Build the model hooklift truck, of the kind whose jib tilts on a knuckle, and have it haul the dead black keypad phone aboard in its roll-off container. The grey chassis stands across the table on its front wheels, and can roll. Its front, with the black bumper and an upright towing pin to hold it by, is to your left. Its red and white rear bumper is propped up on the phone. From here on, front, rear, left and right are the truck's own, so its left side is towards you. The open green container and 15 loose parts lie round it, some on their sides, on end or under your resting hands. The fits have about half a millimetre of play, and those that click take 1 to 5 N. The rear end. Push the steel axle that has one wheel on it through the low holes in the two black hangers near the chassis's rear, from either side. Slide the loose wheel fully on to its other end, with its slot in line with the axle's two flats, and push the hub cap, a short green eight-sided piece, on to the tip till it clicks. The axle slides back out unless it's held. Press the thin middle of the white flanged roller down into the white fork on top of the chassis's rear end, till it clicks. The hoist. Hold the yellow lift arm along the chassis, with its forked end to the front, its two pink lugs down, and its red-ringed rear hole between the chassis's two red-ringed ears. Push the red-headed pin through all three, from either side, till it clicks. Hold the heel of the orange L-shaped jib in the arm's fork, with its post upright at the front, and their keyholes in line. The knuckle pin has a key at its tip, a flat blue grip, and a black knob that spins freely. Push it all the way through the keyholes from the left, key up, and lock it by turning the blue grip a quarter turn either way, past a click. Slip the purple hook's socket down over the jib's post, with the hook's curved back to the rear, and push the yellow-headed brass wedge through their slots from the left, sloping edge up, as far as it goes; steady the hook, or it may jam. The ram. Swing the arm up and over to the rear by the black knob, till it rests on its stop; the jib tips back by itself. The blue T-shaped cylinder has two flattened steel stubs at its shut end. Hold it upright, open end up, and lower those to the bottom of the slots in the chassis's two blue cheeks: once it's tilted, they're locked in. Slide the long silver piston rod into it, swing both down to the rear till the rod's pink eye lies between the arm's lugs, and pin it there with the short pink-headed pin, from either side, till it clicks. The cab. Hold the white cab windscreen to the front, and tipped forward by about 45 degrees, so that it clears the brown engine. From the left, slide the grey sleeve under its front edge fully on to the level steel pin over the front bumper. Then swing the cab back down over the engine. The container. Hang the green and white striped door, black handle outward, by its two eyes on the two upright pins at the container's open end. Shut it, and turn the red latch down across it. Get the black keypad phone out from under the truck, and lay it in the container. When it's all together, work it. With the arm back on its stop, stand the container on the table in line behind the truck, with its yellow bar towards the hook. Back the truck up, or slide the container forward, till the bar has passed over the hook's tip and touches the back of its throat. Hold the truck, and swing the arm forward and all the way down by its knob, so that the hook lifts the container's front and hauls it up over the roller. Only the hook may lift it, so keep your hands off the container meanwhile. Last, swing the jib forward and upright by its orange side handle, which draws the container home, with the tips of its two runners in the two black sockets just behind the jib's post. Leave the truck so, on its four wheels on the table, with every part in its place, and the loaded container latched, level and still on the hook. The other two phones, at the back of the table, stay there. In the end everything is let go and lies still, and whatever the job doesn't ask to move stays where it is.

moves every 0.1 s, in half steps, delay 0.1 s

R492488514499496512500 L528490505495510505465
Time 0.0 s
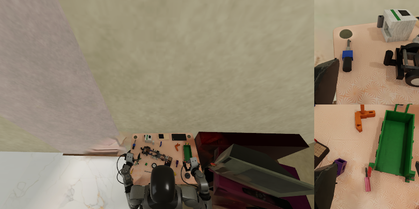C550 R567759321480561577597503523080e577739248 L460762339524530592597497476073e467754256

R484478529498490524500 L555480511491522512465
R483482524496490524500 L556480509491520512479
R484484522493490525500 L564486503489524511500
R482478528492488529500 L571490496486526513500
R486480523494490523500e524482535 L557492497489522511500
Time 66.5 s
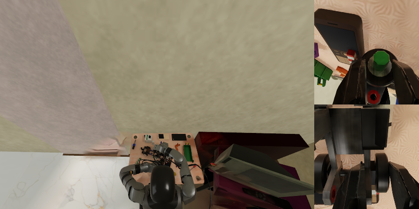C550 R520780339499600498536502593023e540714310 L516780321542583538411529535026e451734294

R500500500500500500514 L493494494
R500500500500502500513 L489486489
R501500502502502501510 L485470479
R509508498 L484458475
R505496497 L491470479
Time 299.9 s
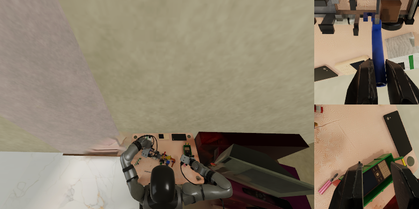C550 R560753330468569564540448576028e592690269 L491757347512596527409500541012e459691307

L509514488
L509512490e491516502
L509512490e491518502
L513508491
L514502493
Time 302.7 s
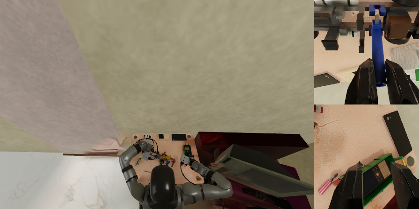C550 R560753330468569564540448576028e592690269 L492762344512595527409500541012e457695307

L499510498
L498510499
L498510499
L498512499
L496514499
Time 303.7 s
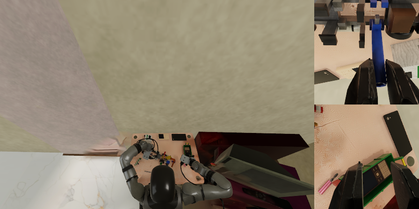C550 R560753330468569564540448576028e592690269 L493762346513594530408500540012e458696308

L493518486495500505490
L492518485493500502490
L492520485493500502490
L492520485493500502490
L492518485493500504490
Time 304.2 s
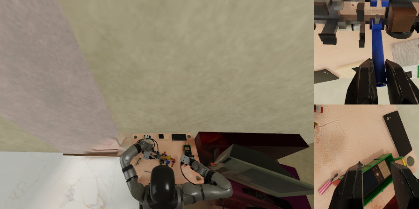C550 R560753330468569564540448576028e592690269 L493762346513594530408500540012e458696308

L492518485493500504490
L492514485493500504490
L492510485493502504490
L492506485493500504490
L493502488493500504490
L493498488495500505490
L494494492
L495496495
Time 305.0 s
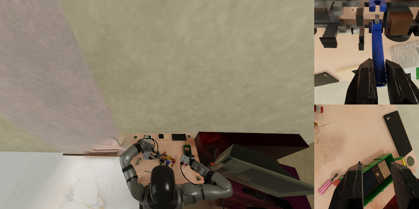C550 R560753330468569564540448576028e592690269 L492762345511595528409499541012e458695308

L497498495
L497500495
hold
hold
hold
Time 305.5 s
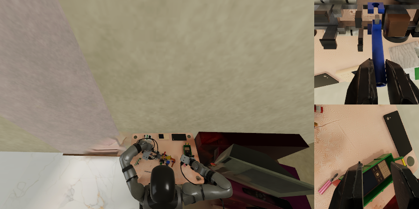C550 R560753330468569564540448576028e592690269 L492762345511596527409499541012e458695308

hold
hold
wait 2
L501498498
L499498496
hold
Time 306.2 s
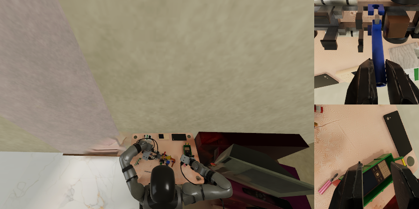C550 R560753330468569564540448576028e592690269 L492761344511596527408499540012e458695308

hold
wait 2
L502502501499500498490
L501504502
L499506502
L498508499
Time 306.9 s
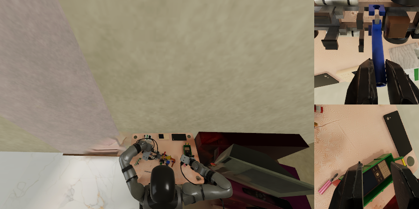C550 R560753330468569564540448576028e592690269 L492761344512596527408500540012e457695307

L498510499
L498510499
L499510502
L500508506
L500510506
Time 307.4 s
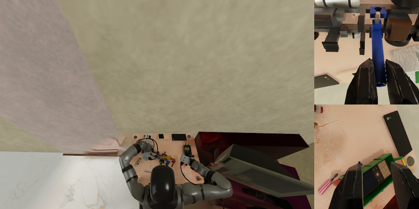C550 R560753330468569564540448576028e592690269 L492763344512596526408500540012e458695308

L500508506
L498508506
L499510504
L501508504
L500506506
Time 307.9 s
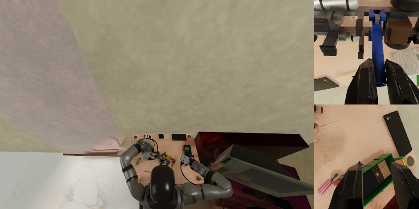C550 R560753330468569564540448576028e592690269 L492764344511596525408500540012e458696308

L499506504
L499506504
L499506504
L499506504
L498506506
L501506504
L499510504505500497490
L499512502507500496490
L500516500511500497490
L501518498511500497490
L501518498511500497490
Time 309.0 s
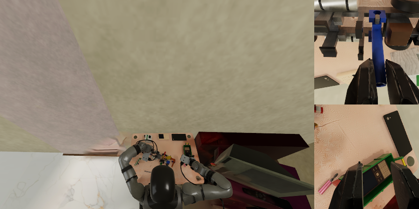C550 R560753330468569564540448576028e592690269 L492766343514594530408501540012e456697307

L501516498511502497490
L501508498507502498490
L502504501
L502504501
L502504501
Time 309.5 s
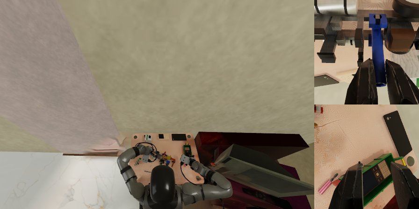C550 R560753330468569564540448576028e592690269 L492767343515593533408500540012e453698306

L502504501
L502504501
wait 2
R501504496501490488517 L499502502500500494490
R503508495502480476517 L497502503497502489490
R504512493503472468510 L495502503494502484490
R502512494502470469500 L495502505494502484490
R500514492500468469500 L495502505494500484490
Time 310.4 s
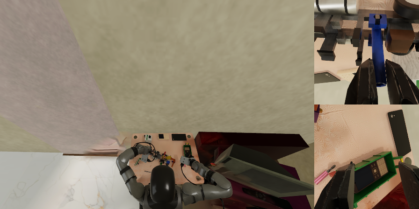C550 R561755328471574561522443579044e592690270 L491767343523593530409509540012e452699305

R500514492500466469500 L495502503493502486490
R503514490501466467500 L495502503493502486490
R503514490501464467500 L495504503494502484490
R503516490500464469500 L495504503494500484490
R500516492498464470500 L495504503494500484490
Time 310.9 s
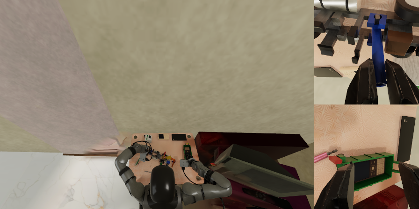C550 R561758326474581552485443581044e592691271 L489767344535590525411523539012e450699304

R502514492498464470500 L497502503496502491515
R504514493500464471500 L498502501499502498515
R506514491500462471500 L498502501500500500511
R504516493500462471500
R504516493497462472500 L492490490
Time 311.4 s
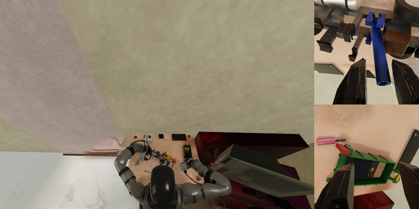C550 R562762324479587545453451573044e592692272 L489767344537589525412526539025e448699302

R504514493497462472500 L486478484
R506514491497462474500 L478458467498500499519
R505514491497460474500 L475448456496500499519
R503510495498472483500 L488464461494502498510
R503510495498472485500 L505492466486490496500
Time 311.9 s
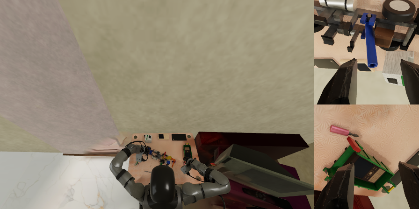C550 R562764322483591538430462560044e592693274 L482759340536589526411526537044e444696298

R504512493496470482500 L510508470481476493500
R504514493496462478500 L511512466476466489500
R505514491496460478500 L509514465476464489500
R505516491494460478500 L509516465473462491500
R505516491494460478500 L510516463473460491500
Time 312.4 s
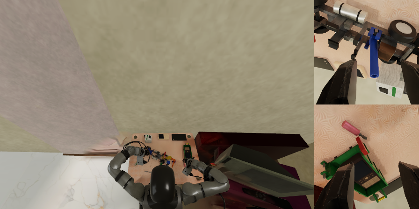C550 R563767321487594531412474540044e592694276 L484761334535591522406533512044e442696295

R506516491493458479500e499514512 L510518461473460491500
R509514490493458479500e499514510 L510516463473460493500
R505510495495458482500 L510516463473460493500
R502506501496456482500 L510516463473460493500e490518491
R505512495494458484500 L508518461472460495500e490518491
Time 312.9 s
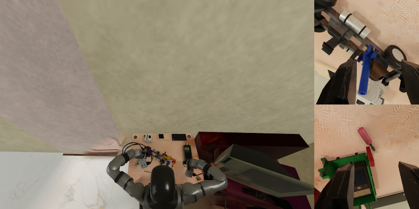C550 R564771318492597521401490509044e591696280 L485765326533593514411536473044e440698294

R505512495494458484500 L513512466475460493500
R508514494494458484500 L515508469479460494500
R508514492492458485500 L509512465476460496500
R508514492492460485500 L510514463476460496500
R508514492492460485500 L510514463474460495500
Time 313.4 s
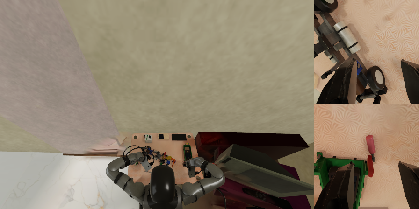C550 R564774316496599514402499481044e590698284 L487767321532594511423532445044e439700293

R507508496494474490500 L508514463474460497500
R506502500497488495500 L508514463476460498500
L510516461475460500500
L510516461475460500500
R499500504 L508514463477458500500
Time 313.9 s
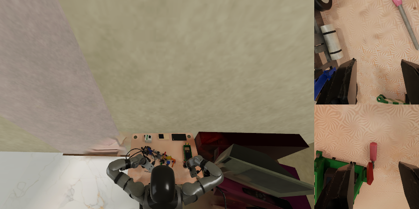C550 R565775315498599511404501470044e589698286 L489770314530595505445522420044e440702294

R499500504 L506514462477458500500
L505510472484474500500
L505510474485478500500
L507508475485478500500
L508508471484478500500
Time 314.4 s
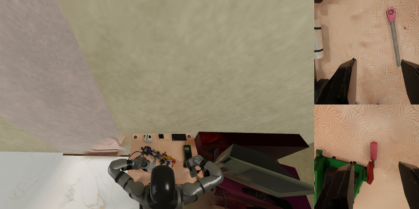C550 R565775315498599511405502470044e589698286 L489773310529596501466512407044e441704295

L507508473485478500500
L505508474487480501500
L505508474487480501500
L504506476487482501500
L505504481490490499500
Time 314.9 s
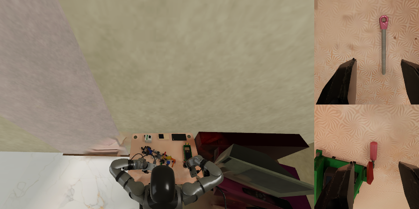C550 R565775315498599511405502470044e589698286 L490774306528596498482503402044e442706297

L504502486494496500500e499512498
L503502490
L504500493
L505498495
L504500493
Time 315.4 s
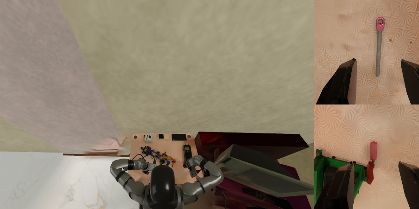C550 R565775315498599511405502470045e589698286 L491774306528596497485501401044e442708297

L502500494
L501500496
hold
hold
hold
R499518502500498500480 L507518498501500498477
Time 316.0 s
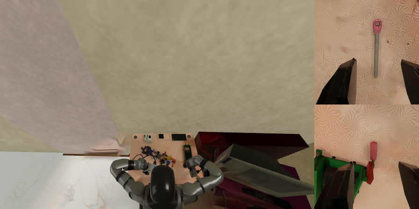C550 R565775315498599511405502469041e589699286 L491775305528596496483501401039e443709298

R499532504500498500480 L511532497501500498477
R499538504500500500489 L511536499500500500487
R503532505 L506532502
R503522505 L502524501
R503518503 L502520501
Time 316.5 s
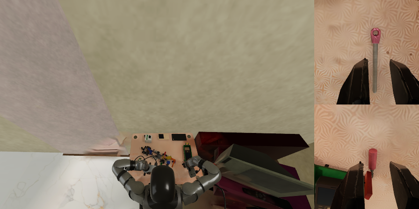C550 R565781316498599511405502469026e588702289 L494781304529596496483501401021e445713299

R502518501 L500518500
R502518501 L502520501
R502518501 L500520500
R502518501 L502518501
R502514501 L500514500
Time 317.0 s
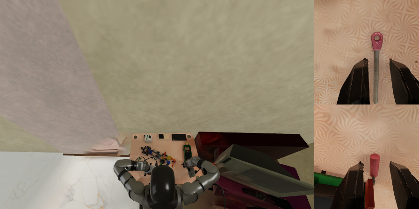C550 R564785317498599511405502469026e587704290 L495784304529596496483501401021e446715300

R502508501 L500510500
R502504499 L498506499
R501502496 L496504499
R501502496 L496504499
R501502496 L496502499
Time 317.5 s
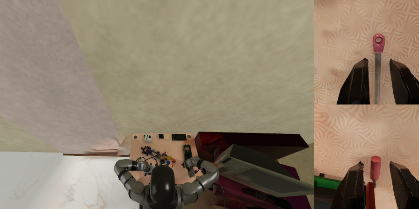C550 R565786317498599512405502469026e587705290 L495785304529596496483501401021e446716300

hold
hold
hold
R502500501500500500474 L500500500500500500479
R502500501500500500474 L500500500500500500479
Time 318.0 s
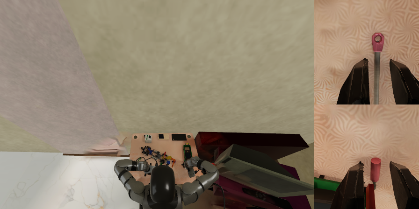C550 R565786317498599511405502469013e587705290 L494785304528596496483501401008e446716300

R502500499500500500488 L500500500500500500493
R502500501500500500492
R500500500500500500492
R500500500500500500492
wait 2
R499468498 L500470506501500496496
R500436494499498502492 L499440512504500493496
